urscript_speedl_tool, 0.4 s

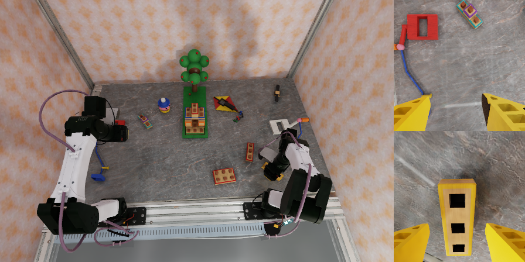R 348 920 352, 0 100 0, 70 0 71, 61. L -316 734 430, 1 91 42, 100 0 -1, 55. Camera 956, 0 85 52, 100 0 0

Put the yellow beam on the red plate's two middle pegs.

speedl(in_tool([0.000, 0.000, 0.027, 0.00, 0.00, 0.00]), a=5) # right
rq_move(88) # right
speedl(in_tool([0.000, 0.000, -0.001, 0.00, 0.00, 0.00]), a=5) # left
rq_move(105) # left
